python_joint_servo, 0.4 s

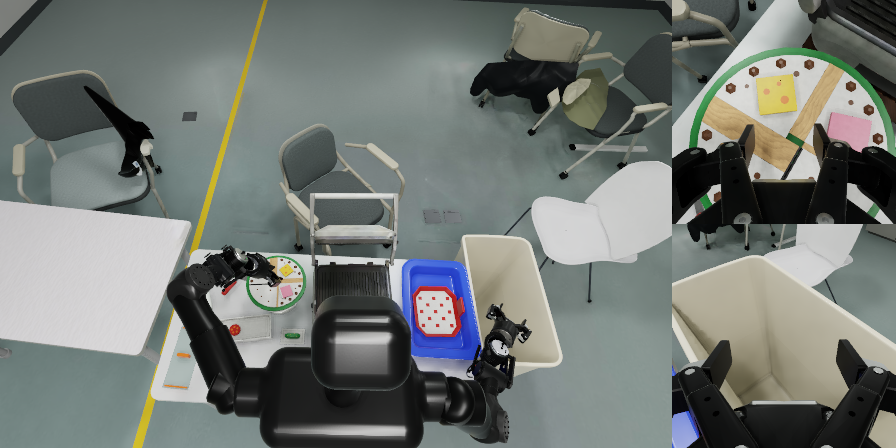R joints -2 -16 105 62 40 -6 11, 374 -610 151, 72 -54 -44, -60 -80 -1, 87. L joints -97 35 46 -71 -93 12 26, 442 255 186, 27 -33 -90, -79 -62 -1, 54. Camera -135 25 1423, 55 2 -84, 7 -100 2
right.servo_j([-0.041, -0.277, 1.826, 1.079, 0.690, -0.108, 0.201])
right.gripper.move(0.087)
left.servo_j([-1.685, 0.604, 0.799, -1.235, -1.630, 0.217, 0.446])
left.gripper.move(0.054)

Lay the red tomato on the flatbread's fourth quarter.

left.servo_j([-1.727, 0.729, 0.883, -1.319, -1.478, 0.123, 0.529])
